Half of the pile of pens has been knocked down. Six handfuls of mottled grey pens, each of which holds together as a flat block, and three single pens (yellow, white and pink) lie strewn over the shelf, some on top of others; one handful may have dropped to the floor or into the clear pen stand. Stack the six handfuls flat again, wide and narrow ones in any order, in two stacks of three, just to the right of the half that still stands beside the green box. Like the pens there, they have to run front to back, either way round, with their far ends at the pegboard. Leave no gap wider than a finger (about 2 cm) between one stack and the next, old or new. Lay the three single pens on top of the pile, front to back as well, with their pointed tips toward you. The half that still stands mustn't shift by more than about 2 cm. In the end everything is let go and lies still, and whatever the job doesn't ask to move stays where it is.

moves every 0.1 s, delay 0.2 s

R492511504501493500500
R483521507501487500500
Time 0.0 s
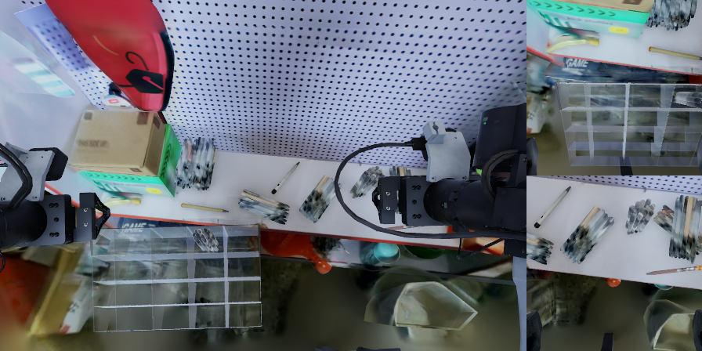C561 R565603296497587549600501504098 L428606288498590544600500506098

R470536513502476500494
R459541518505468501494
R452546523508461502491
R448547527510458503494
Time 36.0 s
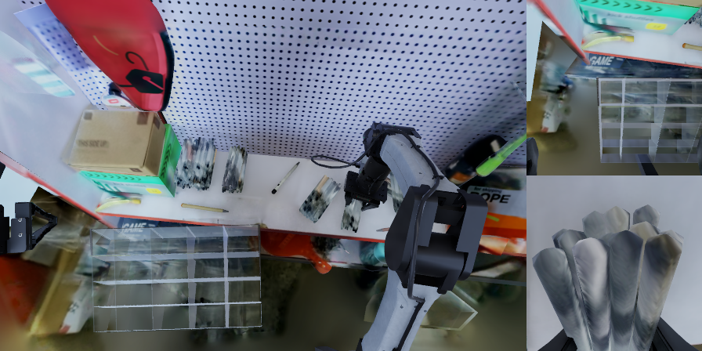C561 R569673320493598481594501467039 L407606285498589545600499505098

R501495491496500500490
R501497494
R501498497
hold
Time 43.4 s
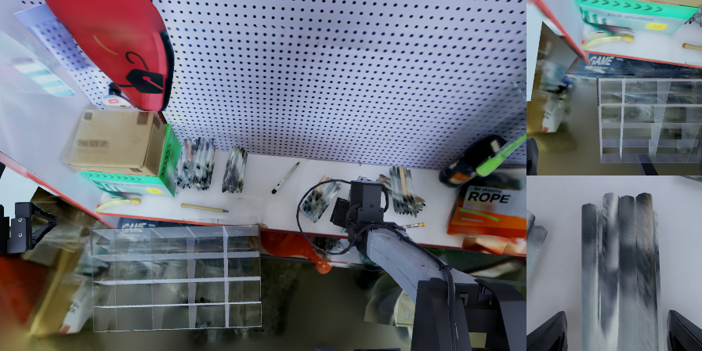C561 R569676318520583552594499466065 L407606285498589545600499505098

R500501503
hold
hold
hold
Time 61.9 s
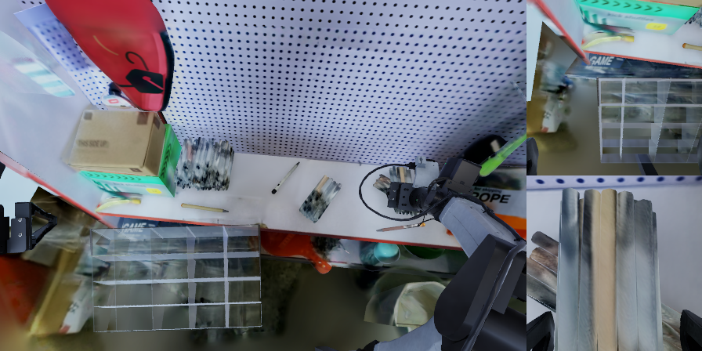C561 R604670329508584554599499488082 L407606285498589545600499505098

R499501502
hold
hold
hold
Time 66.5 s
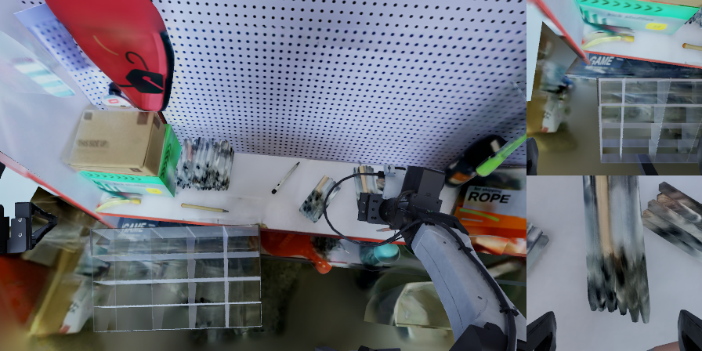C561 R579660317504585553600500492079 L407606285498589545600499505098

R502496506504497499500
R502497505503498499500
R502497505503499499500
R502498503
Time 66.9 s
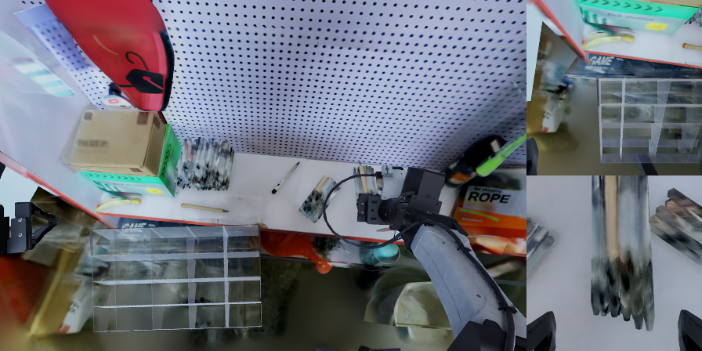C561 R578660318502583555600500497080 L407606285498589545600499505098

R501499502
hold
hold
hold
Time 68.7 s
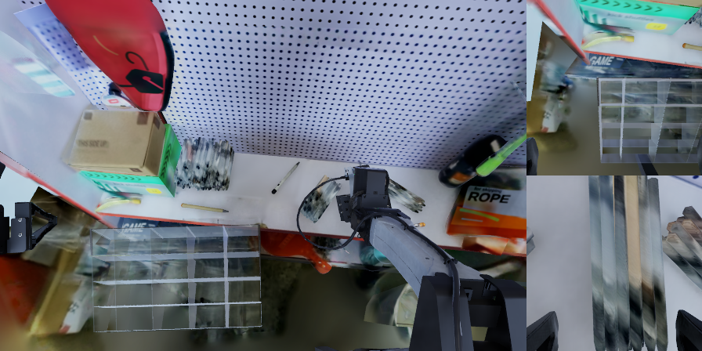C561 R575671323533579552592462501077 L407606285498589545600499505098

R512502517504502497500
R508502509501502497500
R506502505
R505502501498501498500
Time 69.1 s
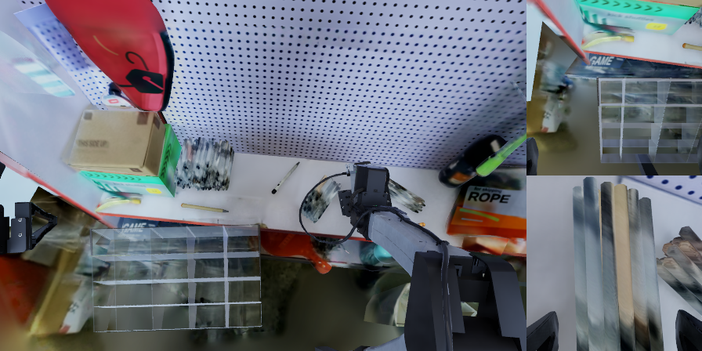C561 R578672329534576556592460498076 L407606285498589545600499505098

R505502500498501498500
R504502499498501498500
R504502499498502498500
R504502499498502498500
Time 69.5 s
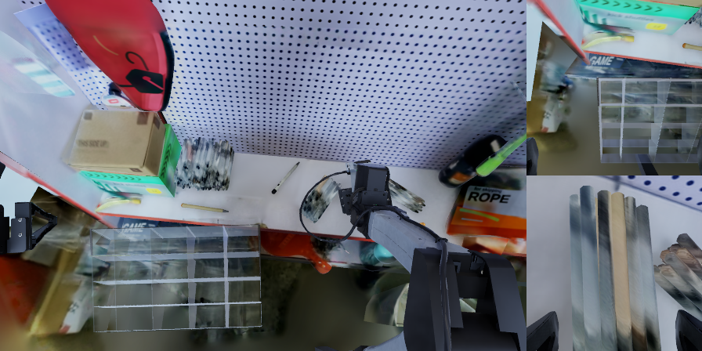C561 R578672330535575556591459498076 L407606285498589545600499505098

R503503498498502499500
R503503497
R502503497
R502503497
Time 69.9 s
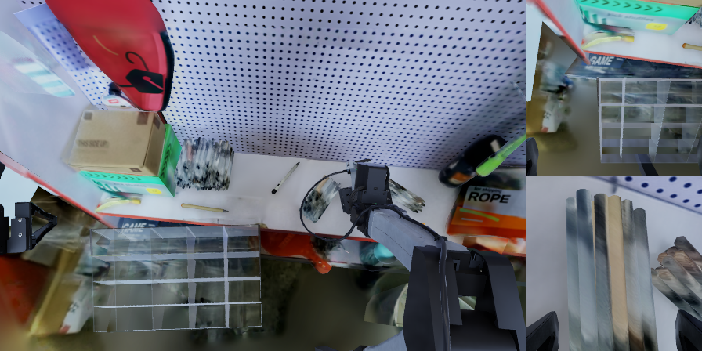C561 R579672331536575556591459497076 L407606285498589545600499505098

R501503496
R501503496
R501503496
R500502496498500504500
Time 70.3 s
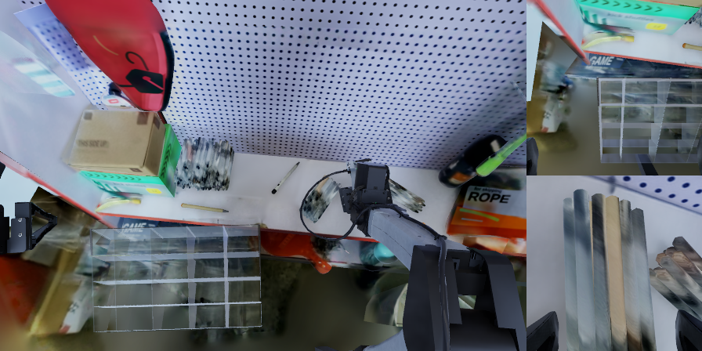C561 R579672331536575556591458497076 L407606285498589545600499505098

R500502496498500508500
R499501496499499514500
R497501497499498519500
R494501497500497523500
R491500497500496525500
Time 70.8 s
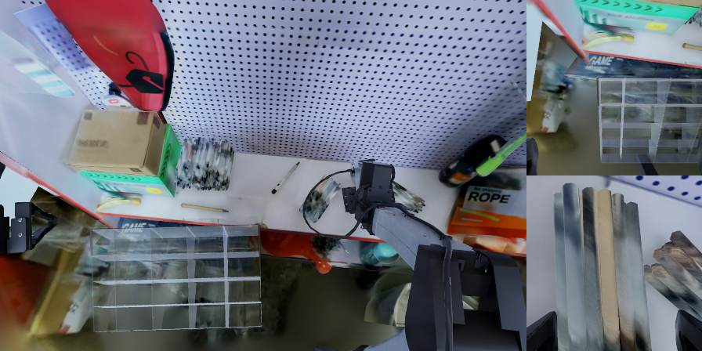C561 R581673330532577554593464496076 L407606285498589545600499505098

R488503499501495524500
R486505501502495522500
R485506504503495519500
R486507504503495516500
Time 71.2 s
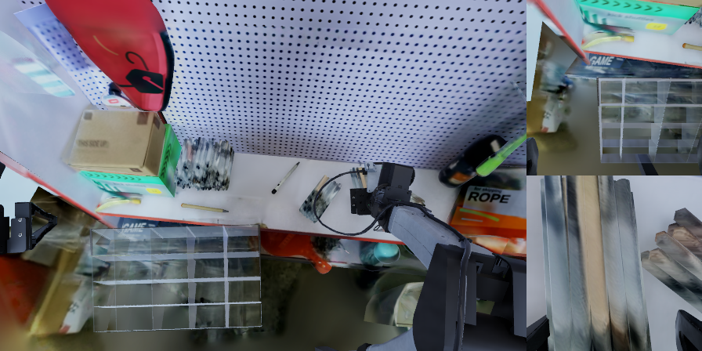C561 R582674328516583553598483496076 L407606285498589545600499505098

R486506504502496512500
R486504503502496509500
R487504502501496506500
R489503502501497505500
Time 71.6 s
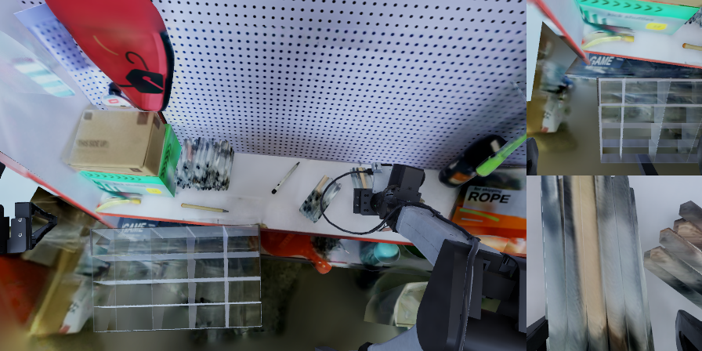C561 R582676328507584554600495496076 L407606285498589545600499505098

R489503502501497504500
R490503501500497504500
R491503501500497503500
R492502500500498502500
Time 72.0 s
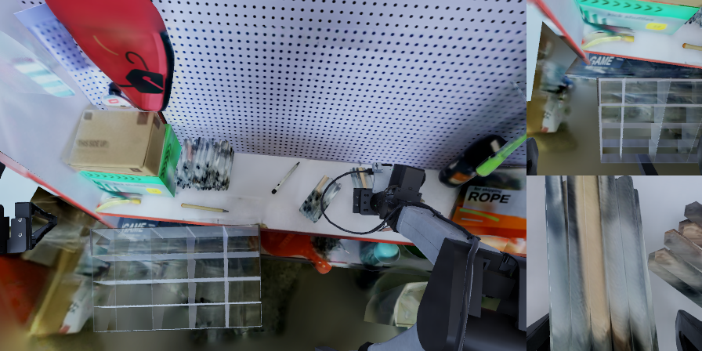C561 R582676329504583555600497497076 L407606285498589545600499505098

R494502499
R496502499
R497502499
R499501498
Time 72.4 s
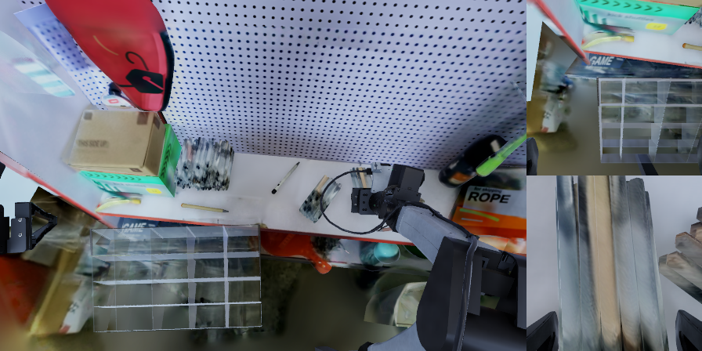C561 R580676329501583556600499498076 L407606285498589545600499505098

R499501498
R499501498
R499501498
R500501498
R501501498
R501501498
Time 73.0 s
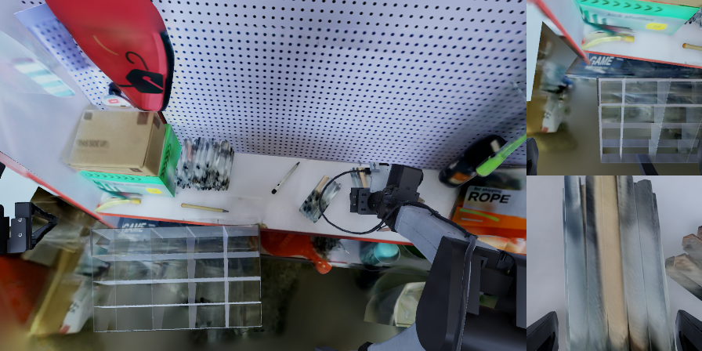C561 R579676330501583556600500499076 L407606285498589545600499505098

R501501498
R501501498
R501501498499500500460
R501501498499500500460
R501501498499500500460
R502501499500500500460
R502500499500500500460
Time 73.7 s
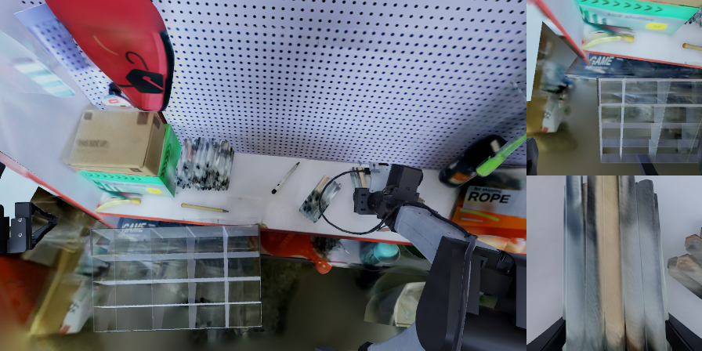C561 R579676330500583556600500499054 L407606285498589545600499505098

R502500499500500499460
R502485498
R502470499
R492452500
R485435506502501500490
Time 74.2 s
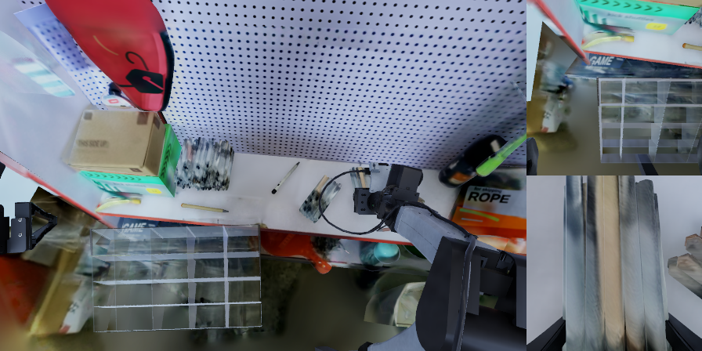C561 R579676329500583555600500500054 L407606285498589545600499505098

R460438518506502499490
R439444529511504498490
R424455534513506499490
R421461534514508500490
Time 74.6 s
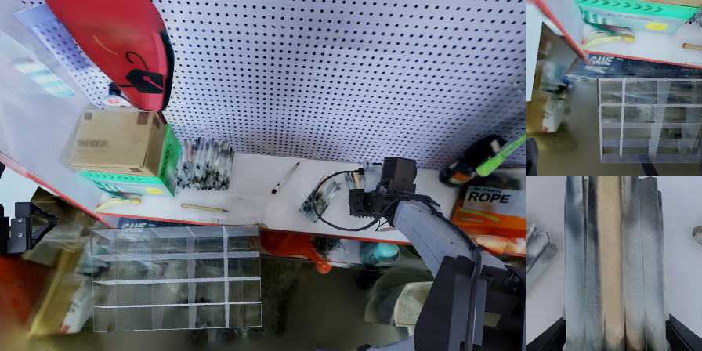C561 R570670324500589545600500502054 L407606285498589545600499505098

R424461537515511502490
R425463541516512502490
R423466542515513503490
R421467540515513504490
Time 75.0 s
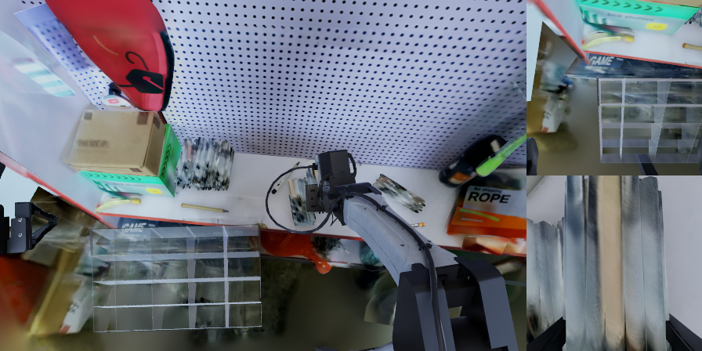C561 R543668326502590544600496504054 L407606285498589545600499505098

R420467539515513504490
R420466538515513505490
R432480538514513505490
R444494537513512505490
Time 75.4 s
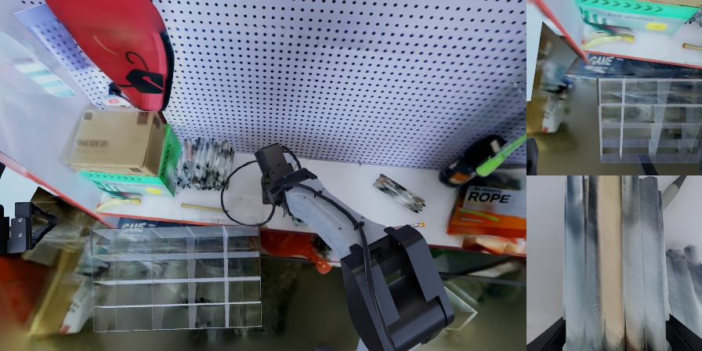C561 R516668331505589545600494501054 L407606285498589545600499505098

R469504534512511505490
R485506533512510505490
R493490532514508506490
R494485529513506506490
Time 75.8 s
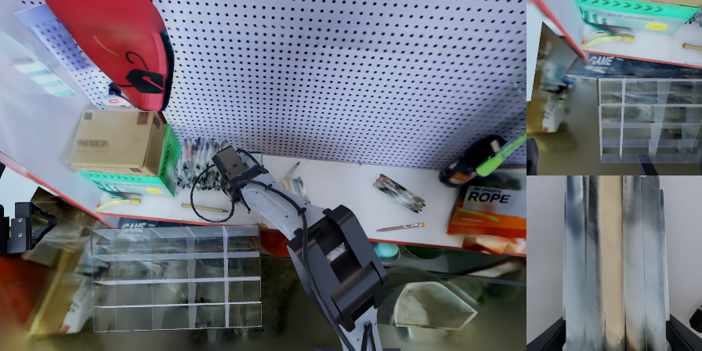C561 R499675335508589545600492497054 L407606285498589545600499505098

R495484526511505506490
R495484524510505505490
R495484524510505505490
R495484524510505505490
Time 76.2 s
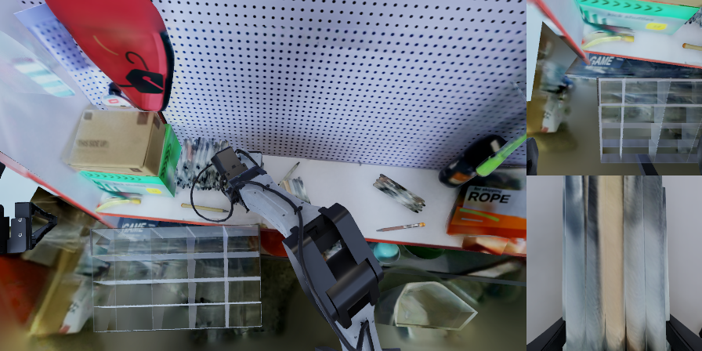C561 R499676337508587548600493495054 L407606285498589545600499505098

R496484523510504505490
R496485520509503505490
R496485515507502504490
R495486509505501503490
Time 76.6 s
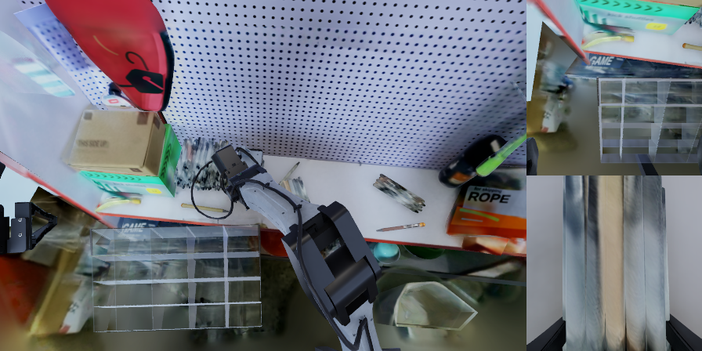C561 R499676339508586550600495491054 L407606285498589545600499505098

R494489505504499502490
R495492501
R497495499
R499496498
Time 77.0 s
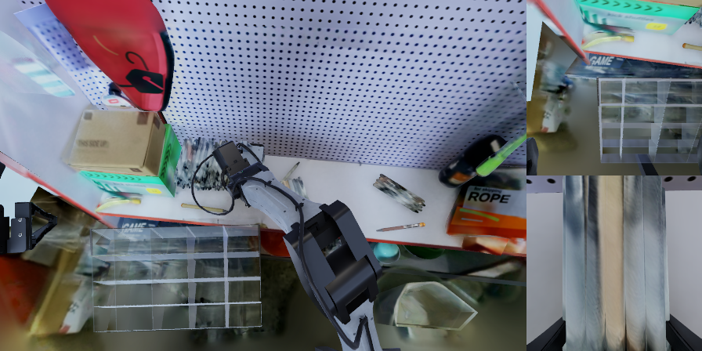C561 R498674343507584554599498489054 L407606285498589545600499505098

R500496498
R500496498
R500496498
R500496498
R500497498
R500497498
R500497498
R500498499
hold
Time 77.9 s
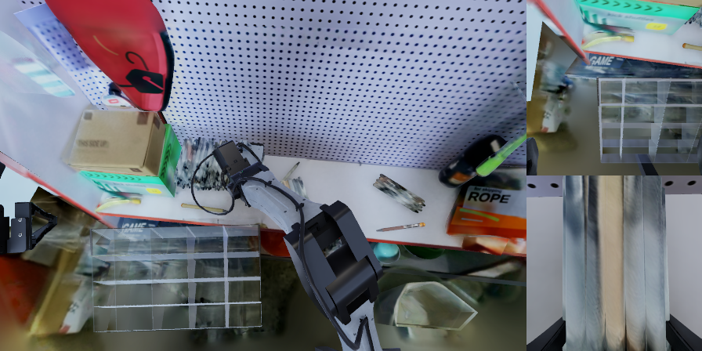C561 R498673343507583555599499489054 L407606285498589545600499505098

hold
R500502498
hold
hold
hold
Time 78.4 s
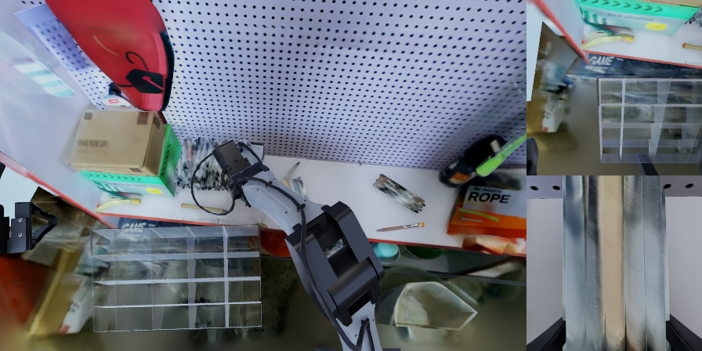C561 R498672343507583555599499490054 L407606285498589545600499505098

hold
R500504500
R500507500
R500510500
R499511501
R498511502
R498511502
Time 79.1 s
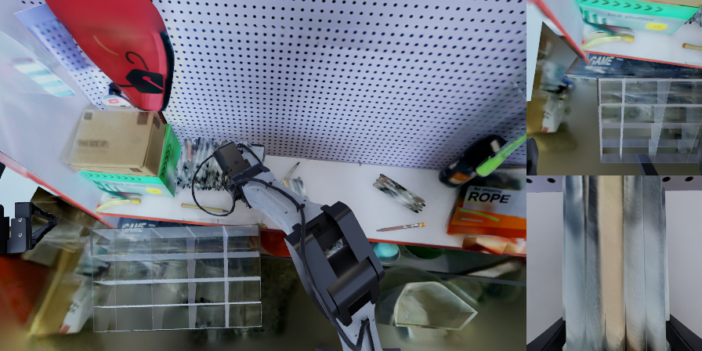C561 R499674342507583555599498490054 L407606285498589545600499505098

R498510502500500500522
R499510501499500500522
R499510501499500500519
R500511500
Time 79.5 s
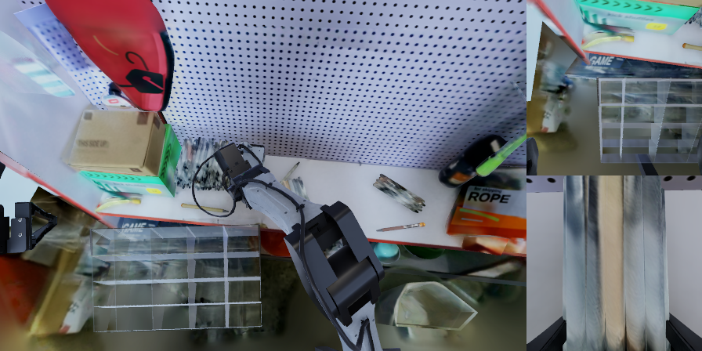C561 R498674343507583556599499490064 L407606285498589545600499505098

R500511499
R500511499
R499498490
R497485481
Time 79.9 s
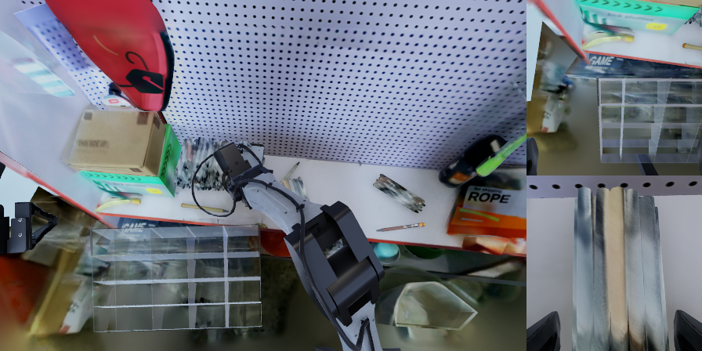C561 R498673343506582556599500490074 L407606285498589545600499505098

R496469470
R496451462
R521448467498496500500
R548456473495492499500
R576477479491487497500
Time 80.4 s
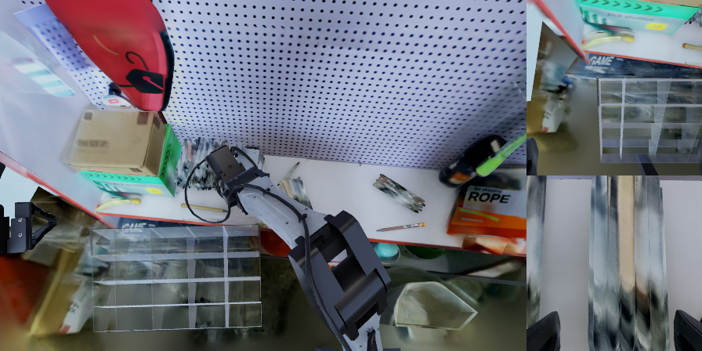C561 R495666336504583555600499493074 L407606285498589545600499505098

R589491487488483496500
R587499488487478496500
R578499487488474497500
R573497486488471498500
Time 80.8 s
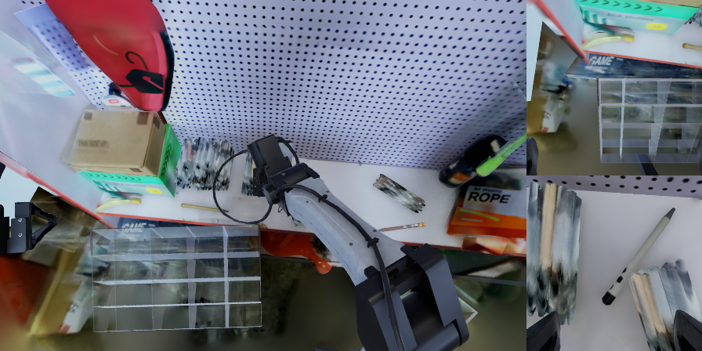C561 R520656332503586551600497499074 L407606285498589545600499505098

R571495485489469498500
R572495484489469498500
R571492486489469498500
R569488489491468498500
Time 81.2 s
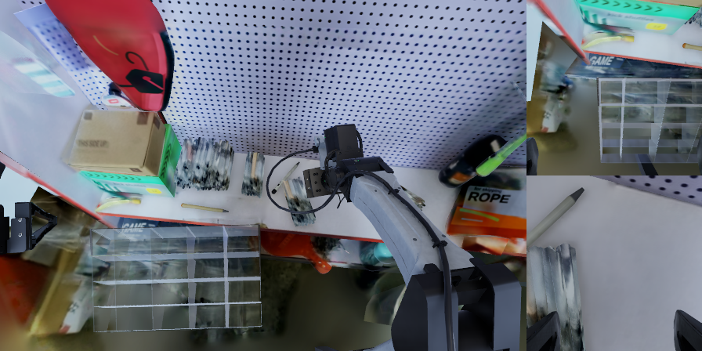C561 R549657330498591540598494517074 L407606285498589545600499505098

R569494490490468498500
R569502485487469497495
R569505482486469498495
R564505482487471498500
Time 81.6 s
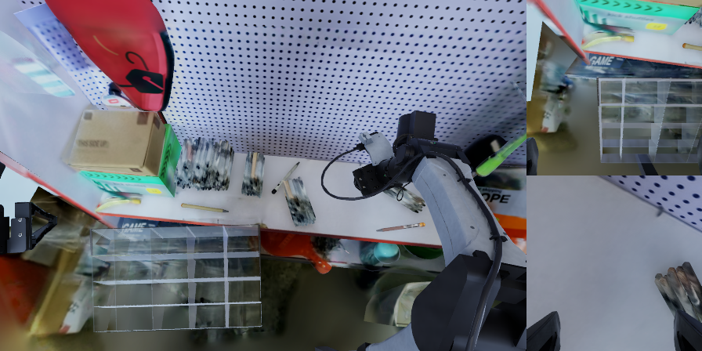C561 R578652330496594534592489539073 L407606285498589545600499505098

R558505483488472499500
R537513486490477501500
R520522489491482503500
R502521488492488505500
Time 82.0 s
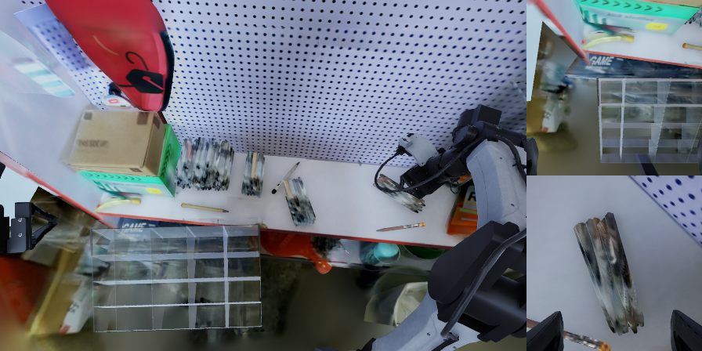C561 R604652330498597526580486558070 L407606285498589545600499505098

R494514491494492505500
R493505493496495504500
R493502495497497504500
R494502495497498504500
